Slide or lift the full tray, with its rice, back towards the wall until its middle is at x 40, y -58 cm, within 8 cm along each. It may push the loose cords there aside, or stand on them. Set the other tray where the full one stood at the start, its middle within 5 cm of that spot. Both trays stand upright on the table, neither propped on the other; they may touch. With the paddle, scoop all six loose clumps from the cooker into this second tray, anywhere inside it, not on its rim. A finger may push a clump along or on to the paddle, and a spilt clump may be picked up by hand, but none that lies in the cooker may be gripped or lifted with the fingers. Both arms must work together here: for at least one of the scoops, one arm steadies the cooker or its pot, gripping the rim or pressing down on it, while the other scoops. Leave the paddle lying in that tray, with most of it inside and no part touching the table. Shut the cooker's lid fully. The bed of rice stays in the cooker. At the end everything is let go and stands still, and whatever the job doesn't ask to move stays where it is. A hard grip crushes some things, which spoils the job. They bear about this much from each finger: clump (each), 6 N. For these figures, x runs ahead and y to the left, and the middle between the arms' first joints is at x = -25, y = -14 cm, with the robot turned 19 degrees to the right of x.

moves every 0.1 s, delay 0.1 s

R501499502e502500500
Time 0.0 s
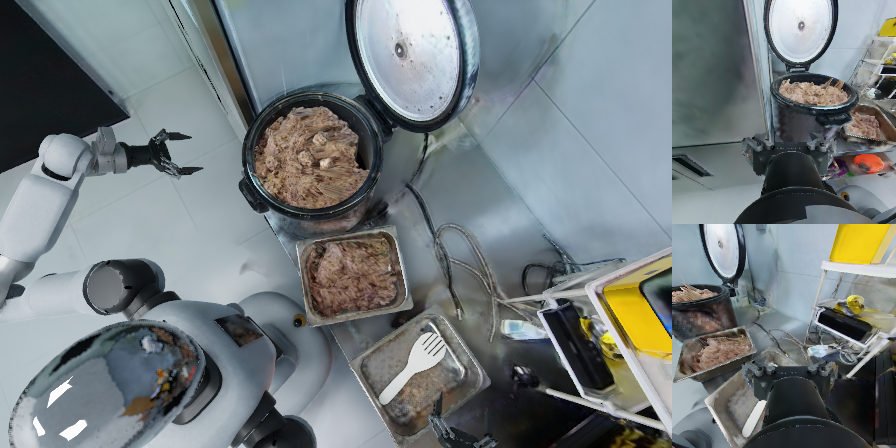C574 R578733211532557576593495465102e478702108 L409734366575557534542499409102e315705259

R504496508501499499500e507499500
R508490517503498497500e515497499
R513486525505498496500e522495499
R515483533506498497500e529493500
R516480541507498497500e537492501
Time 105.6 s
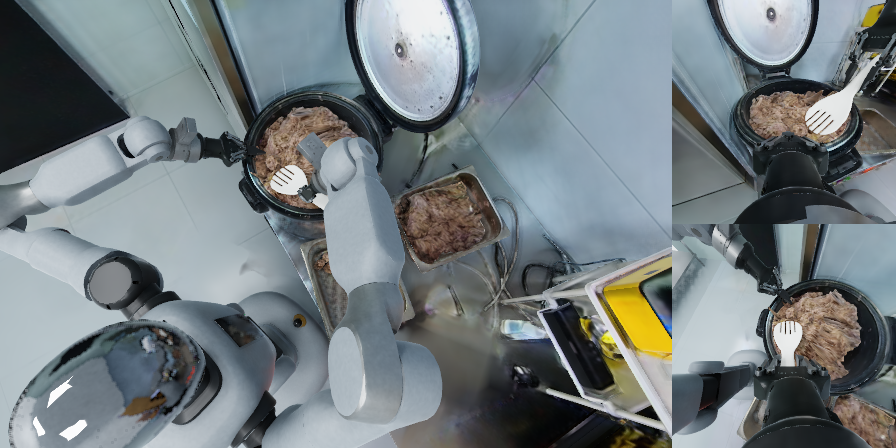C574 R483720332469593520569507572035e519618234 L454737366577560521526501403000e319687302

R492505507 L505504495
R492506507500500501490 L505504494
R491506507 L505504495
R494504504 L507503493
R497502501 L509503490e501505503
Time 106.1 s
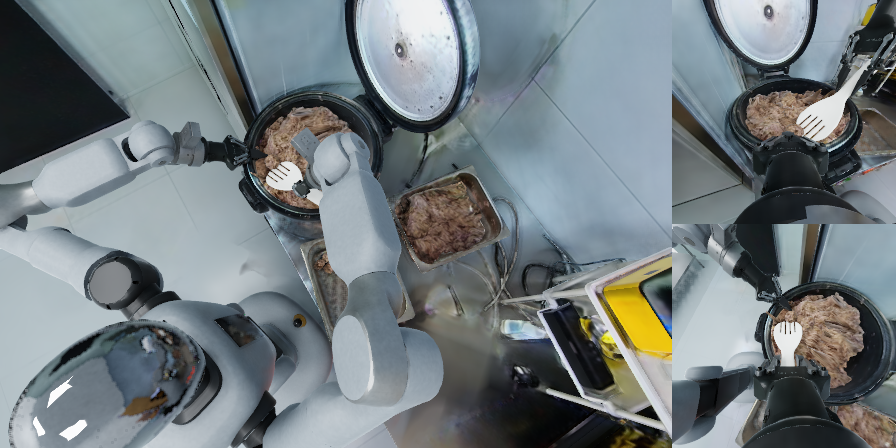C574 R480722336469593520569508572035e521621237 L456738365577560522527501404000e319687303

R498501500 L510502488e502505503
L510502487
L510501485
L511501484
R500503499504499503490 L512499484
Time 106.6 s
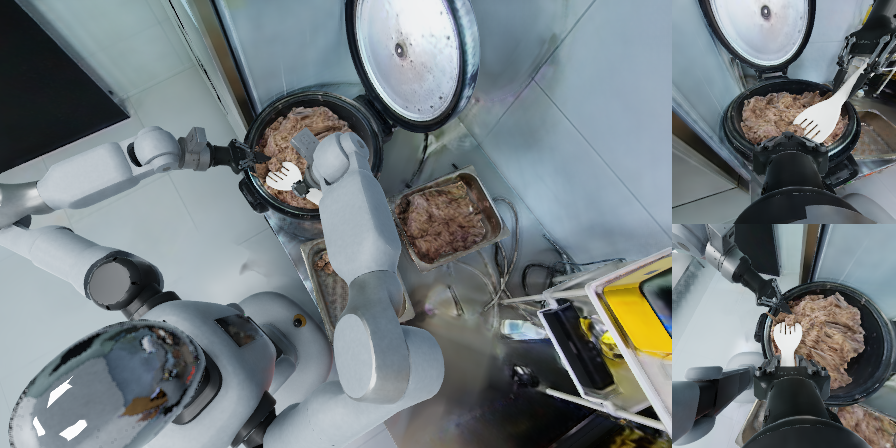C574 R480723336469593520569508572035e522622237 L459738362577559523527501404000e320688304

R502507497506499506490 L510495488
R504509493506500508490 L510493489
R504510493506501508490 L510493489
R504510493505501507490e522509486 L510494489
R504511494505500507490 L510495489
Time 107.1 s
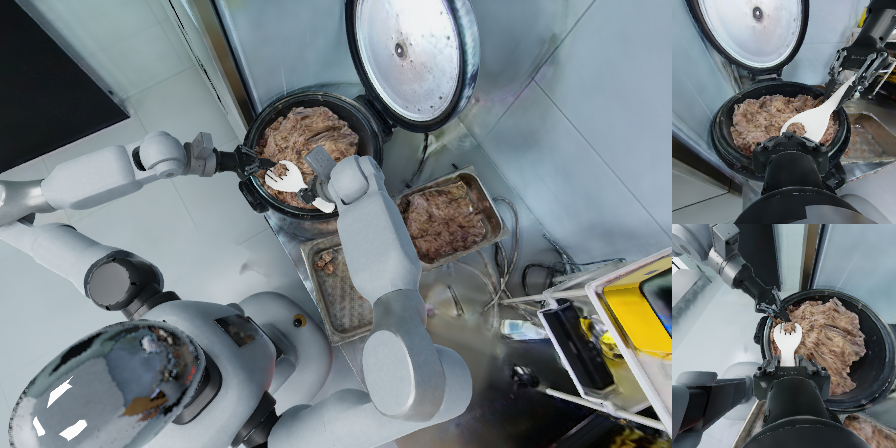C574 R480726335459586530568507573035e531625232 L464736357577560522527501404000e321688307

R503508495504500505490 L505491494
R504506495502501503490 L500487499
R503503497 L498484504
R503503497501500501490 L497486505
R506499496502501502490e512507490 L497488509e499494499
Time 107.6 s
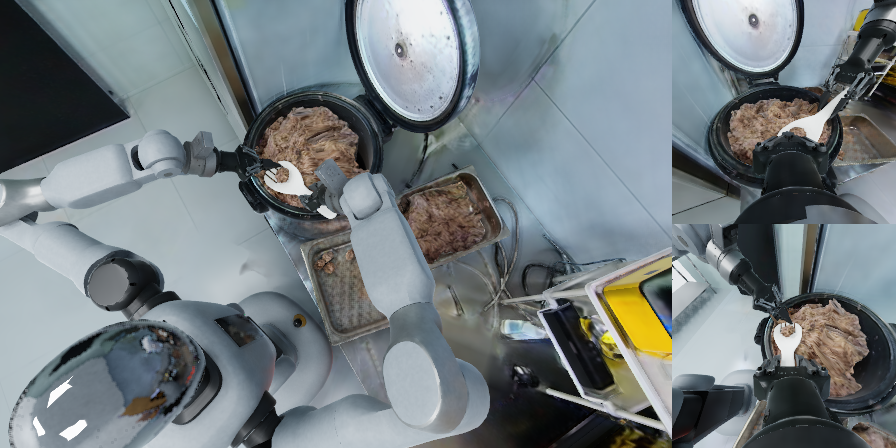C574 R481728334453581535567507574035e537628228 L466731354577560521525501403000e322689308

R509495493502502503490e515507485 L497491513e500492501
R509491493502502503490 L497493515
R506494495 L498494511
R506495496500503501490 L499498512
R507494495499504500490 L501499514
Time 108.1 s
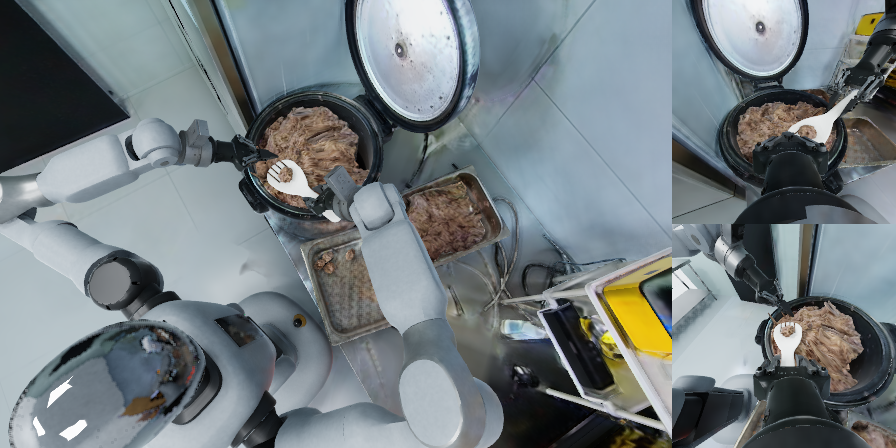C574 R484725332451578539569507572035e542630222 L464727359577560521526501403000e322687309

R510494495499505499490 L502500517
R510494496500506499490 L502501517
R507497496499504500490 L500501511
R506498496498504499490 L500502510
R507497497498505498490e489487496 L502502511
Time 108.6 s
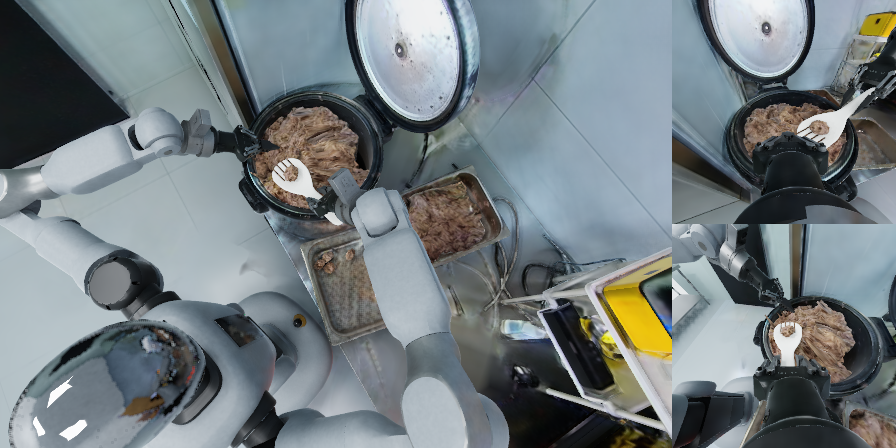C574 R487722331454578542575508566035e542628218 L465727366577560521526501403000e324687313

R508496497498506498490e487485496 L502503513
R508498497497505498490 L502503512
R507499497497505498490 L501503511
R507499499498505498490 L501502509
R505499498499503498490e488489498 L501502508
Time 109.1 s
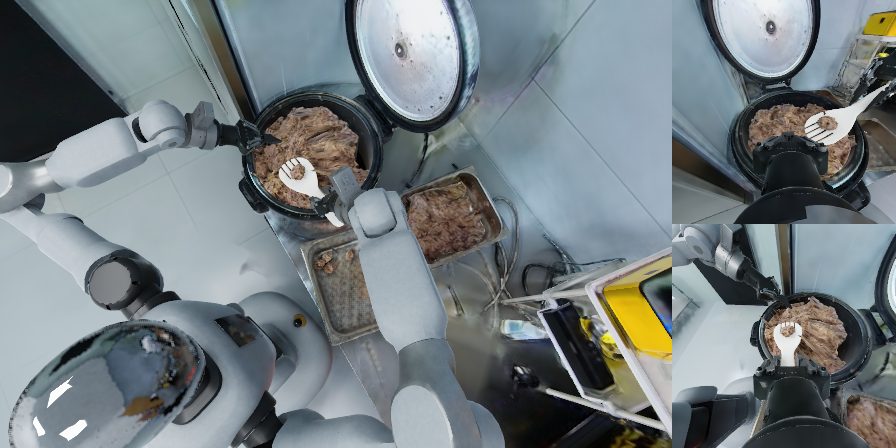C574 R490720330460581543581509558035e538623216 L466727371577560521526501403000e326687316

R505500497499503498490e486488499 L501502507
R505500497498503498490 L501503507
R505500497498503499490 L501503507
R505500498499503499490 L500502506
R505499498499503499490e490492499 L500502505
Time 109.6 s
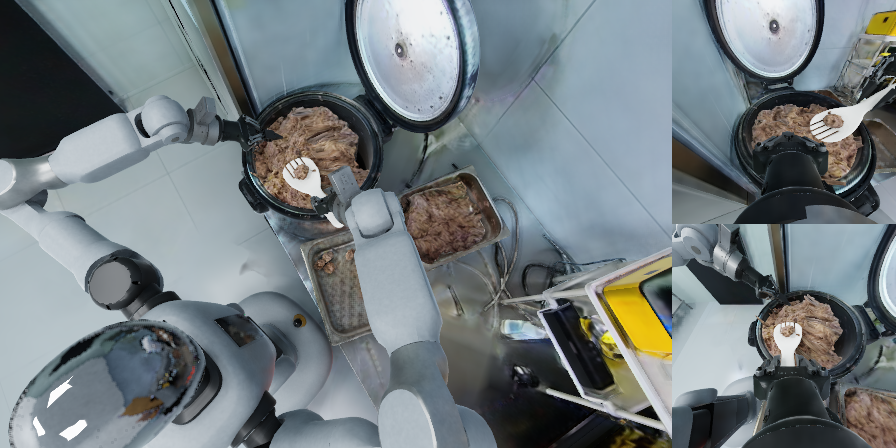C574 R491719330464582544584508554035e533619215 L467728374577560521526501403000e327686317

R505499498498502499490e488491500 L501502505
R505500498498502498490 L501502505
R505499499499503499490 L501502506
R505499499499503499490 L501502506
R505500497499503499490 L500502505
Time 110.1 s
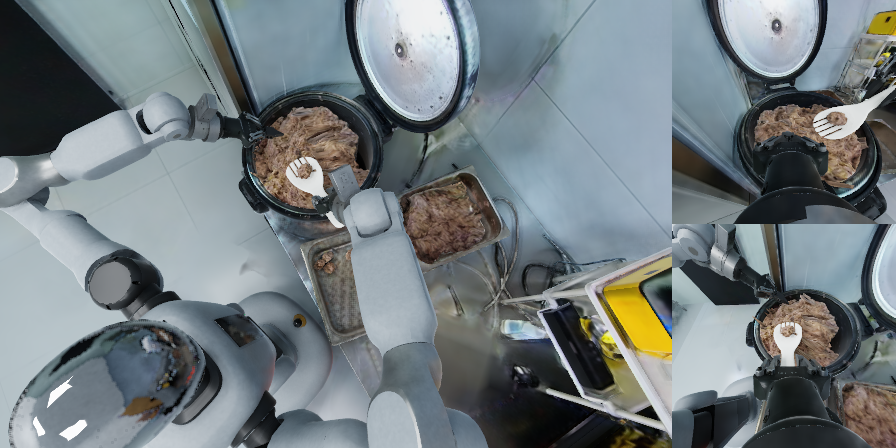C574 R492718330467583544586508550035e530617215 L467728376577560521526501403000e328686319

R505500498499502498490 L500502505
R504500497498502499490e489493500 L501502505
R505499498498503499490e488492501 L501502505
R506499499499503498490 L500502505
R505500500 L500502503
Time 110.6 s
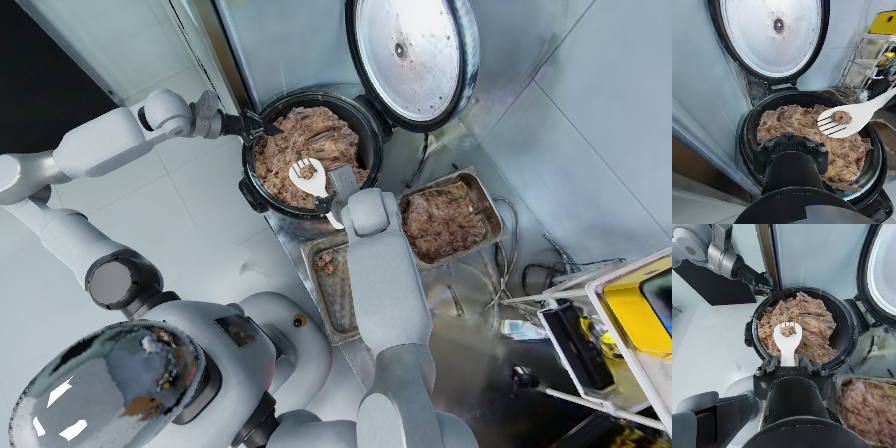C574 R494717329469584544588508546035e527614215 L467728379577560521526501403000e329686320

R502501499
R502502498
R502501498
R502501498
R502501499
hold
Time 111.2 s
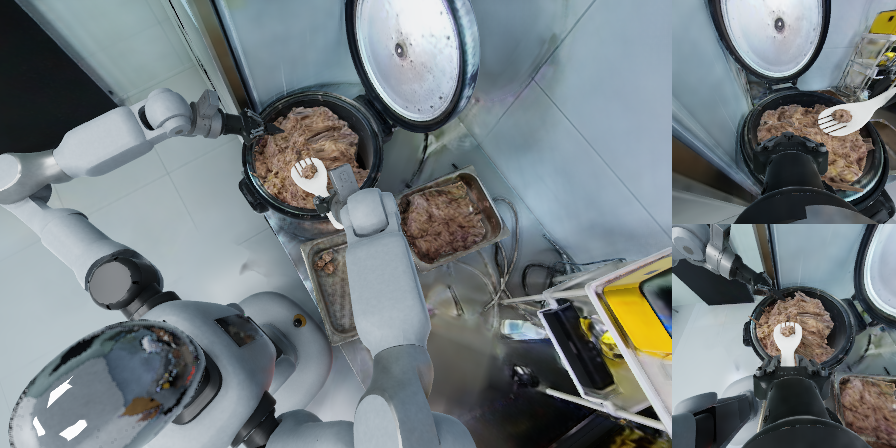C574 R494717329471585544589507545035e526614215 L467729379577560521526501403000e329686320

hold
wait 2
R499504501 L500506499
R497509502 L500511498
R495512502501500501490 L500515496
R496510501 L500511496
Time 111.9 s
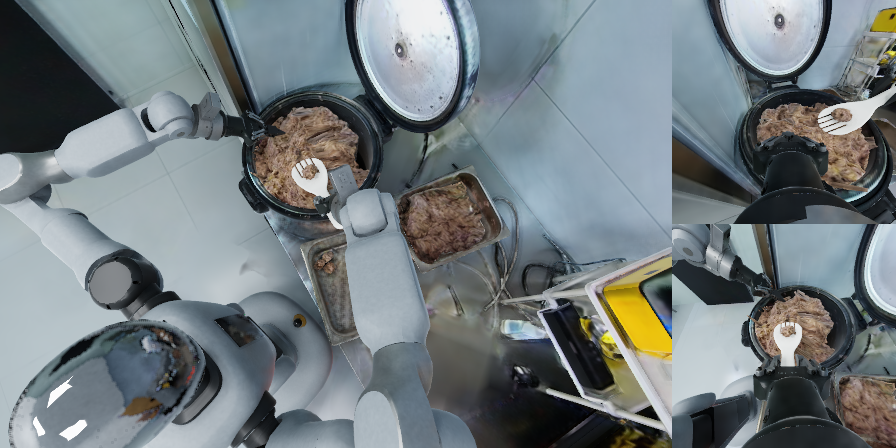C574 R494719329471585545589507545035e526614216 L468732379577560521526501403000e329686320

R496511500 L499512496
R496513502 L499512497
R495514501 L499513497
R495509504e508508506 L500507497
R494504508e508508507 L500502496e499506498
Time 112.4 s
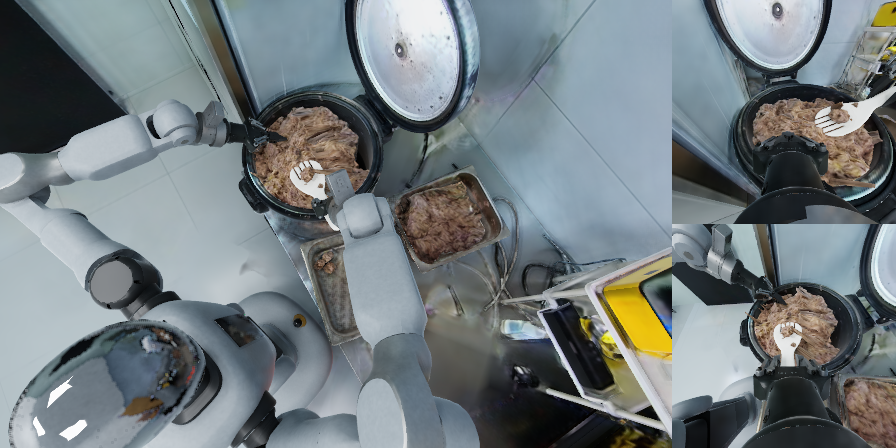C574 R492725330471585545589507545035e528616219 L468738378577560521526501403000e329686320

R493501511 L501499495e499507498
R494501511 L501498496
R494501510 L501499496
R494501510 L501499496
R494502510501500501490 L501499496
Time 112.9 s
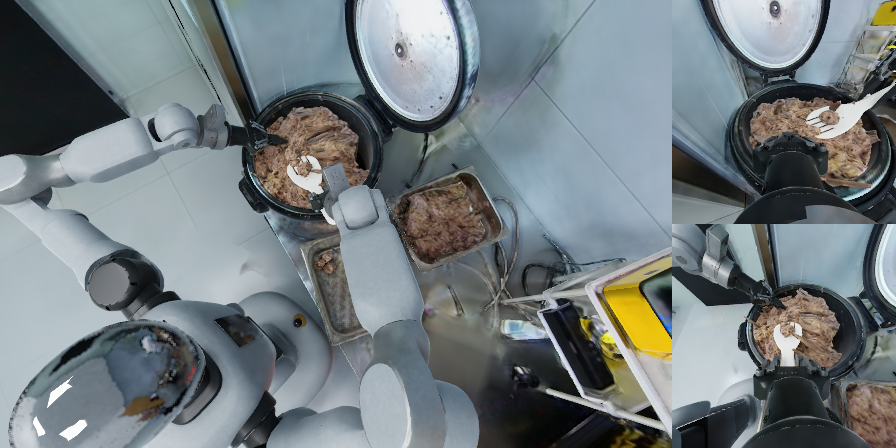C574 R490726335471584545589507545035e529619223 L469738376577560521526501403000e329687320

R494502511e506508508 L501499496
R494503510501500501490e508510507 L501499496
R494503510502500501490 L501498496
R496502506 L503499493
R498500503 L504499490
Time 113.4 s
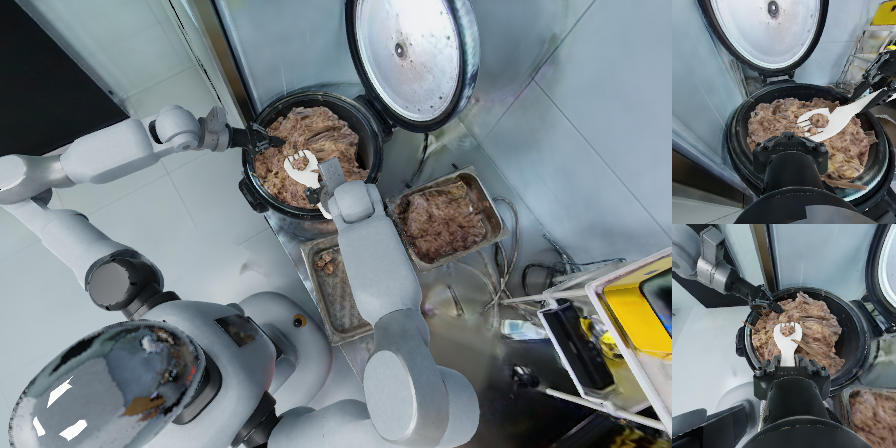C574 R488727339470583546589507545035e530621226 L469738374577560521526501403000e329687320

R498499502 L505499487
R498499502e506505500 L505499486
R498498502e507506500 L505499486
R498498502 L505499487
L506497488
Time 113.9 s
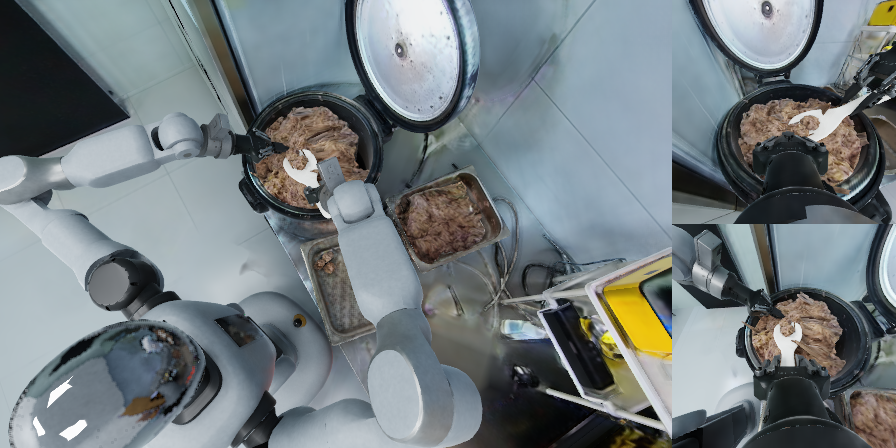C574 R487727339470583547589507545035e532622226 L472738370577560522526501404000e329687320

L506496487
L504491492
R500498501 L501486498
R501498500 L500483502
L499484503
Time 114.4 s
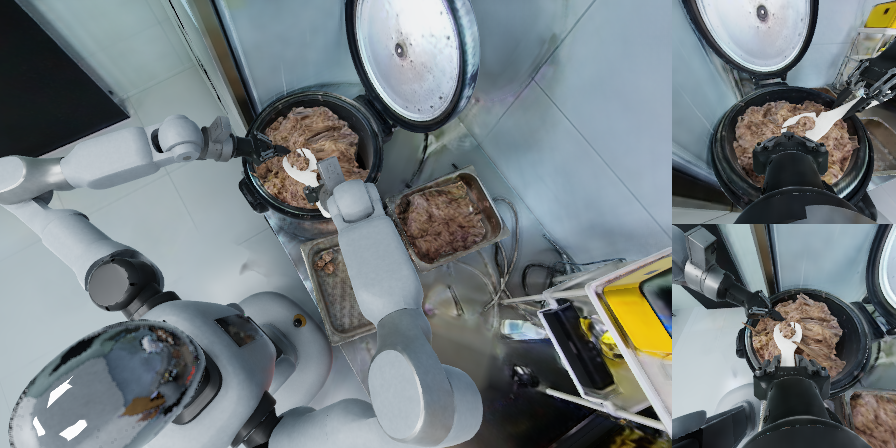C574 R487727339470583547589507545035e532623226 L473734366577560521526501403000e329687320

R501498498501500501490 L495486503
R502498496503500501490 L492487503
R502498495503500502490 L490487505
R502499493502500502490 L491486505500500499500
R502499494502500501490 L488490503
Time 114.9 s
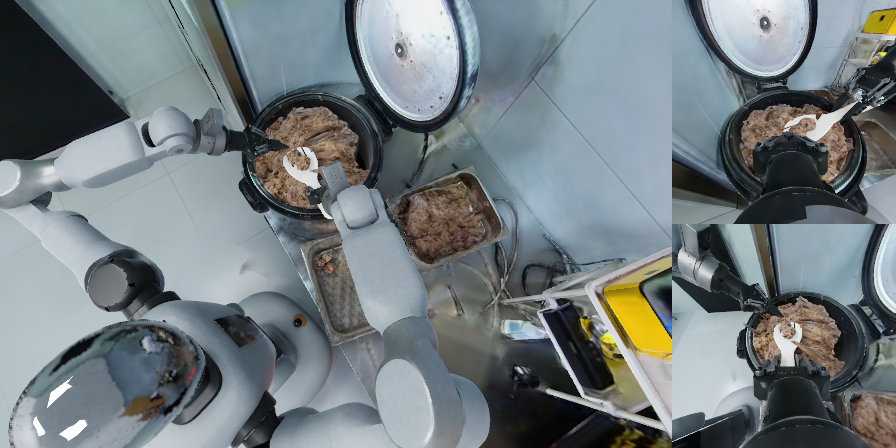C574 R488725339468580550589507545035e534623223 L470728367577560520525500403000e327688318

R501500494502500501490 L485493501
R502499495503500501490e509505491 L485495499500501500500e491496486
R503499495e510505490 L486497498
R500499495502500502490 L485496500
R499500497 L490497500
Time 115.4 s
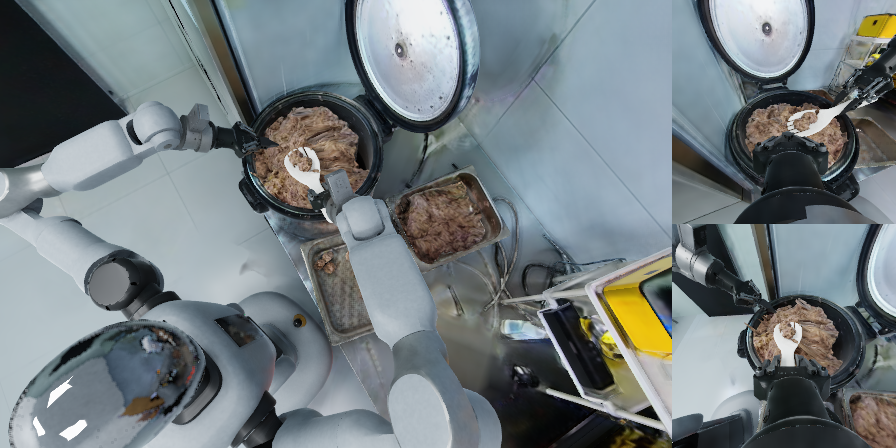C574 R489724337467577554589507546035e538625219 L463726367578560519524500403000e324688312

R500501496 L490498498
R501501496501500500490 L488499496500501499500
R502500495 L485499497
R502500495 L485500497
R502499496501500500490 L485499497501501500500
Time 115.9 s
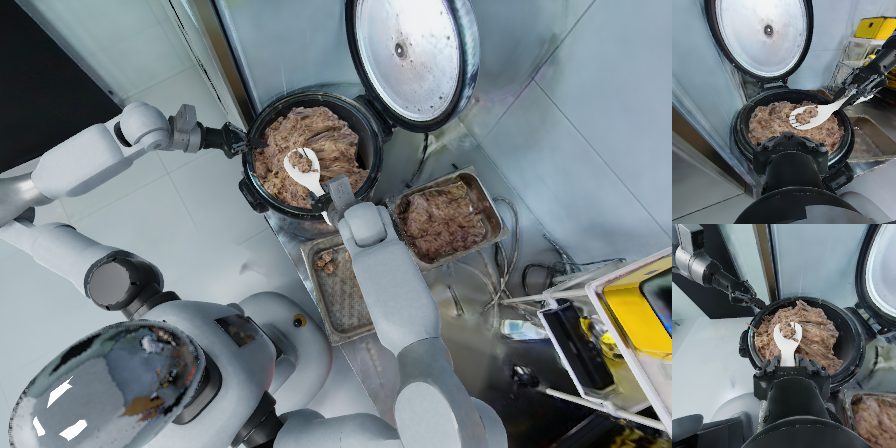C574 R489724335466576555589507546035e540626217 L457725366579559519523500403000e321688306

R502499496 L486498497e493494485
R502500496 L490498498e495494490
R502500496501500501490 L490499497
R502500496 L487499496500501500500
R502500495 L485499497
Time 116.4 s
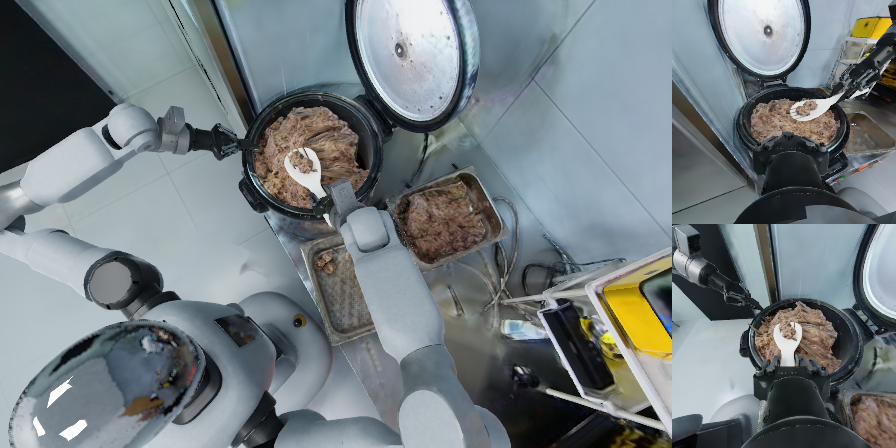C574 R490723334465574557589507546035e541626214 L451725365579559518522500402000e318687299

R500500495501499501490 L485499499
R501500495 L485499499500501500500
R501500494 L485499498
R500500496 L489499500
R501500496 L489499499
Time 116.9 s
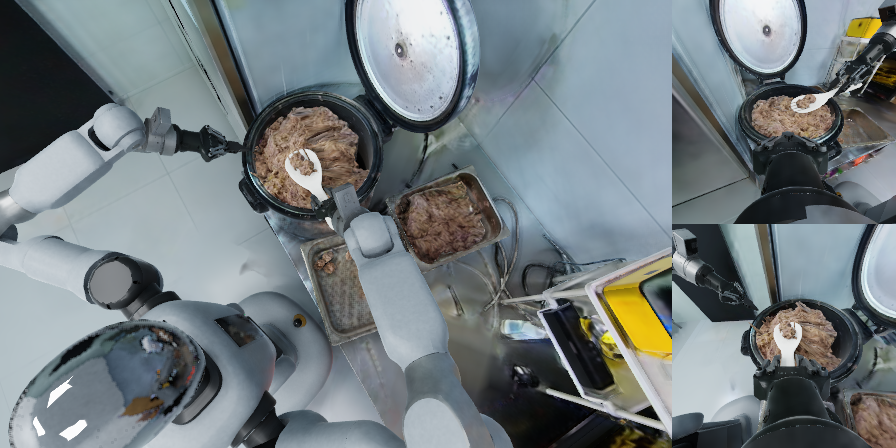C574 R491723333464573558588507546035e542626212 L444725363579559516520500402000e316686293

R502500495 L487498498
R502500495 L485498498500500499500
R502500495501500500490 L485499498
R501500495 L485500499500500500500
R502500495 L487500499
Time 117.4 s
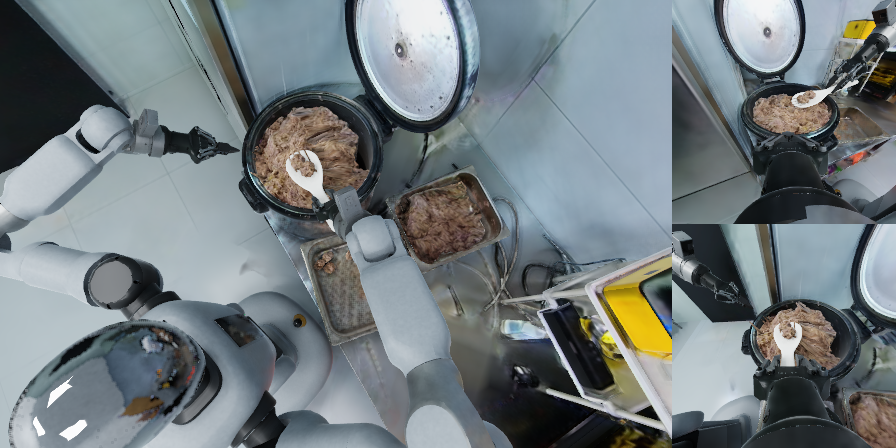C574 R492722331464572559588507546035e543626210 L438725362580558516519500402000e314686287

R501500496 L489499499
R501500496 L489499499500501500500
R501500496 L490499499e499506492
R502500497 L491499501e499507492
R501501496 L492498499
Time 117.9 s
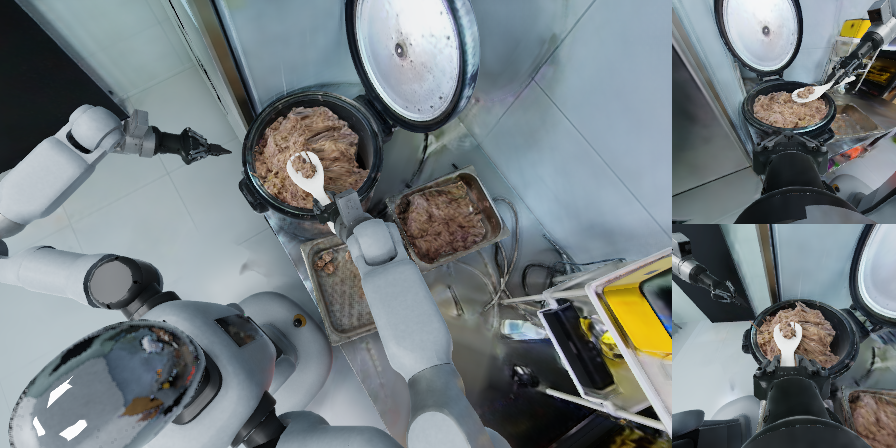C574 R492722330464572559588506546035e543626208 L433725361580559514518500402000e313686283

R501501496 L492499499
R500500497 L493498500
R500500497 L494498500
R500500497 L494499500
R500501497 L494499500
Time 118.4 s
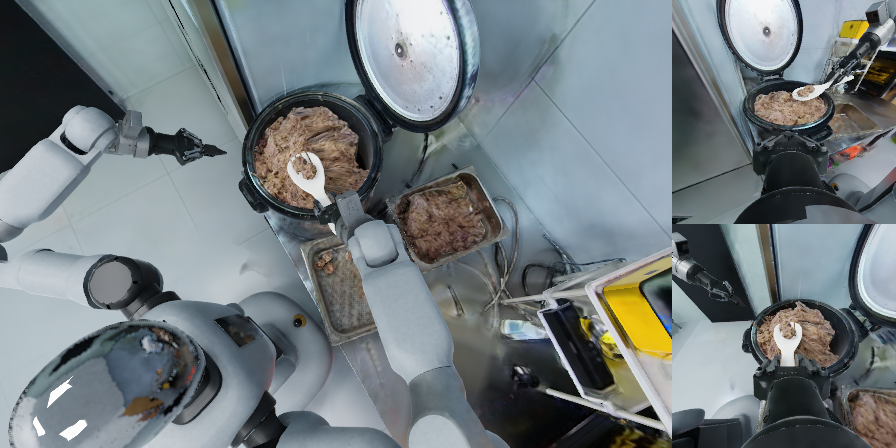C574 R493721329464572559588506546035e543626207 L430725360580559514518500402000e313687280

R500501497 L495499500
R501501497 L495499500501500499500
R501500497 L494499499
R501500497 L494500499
R500500497 L495499499
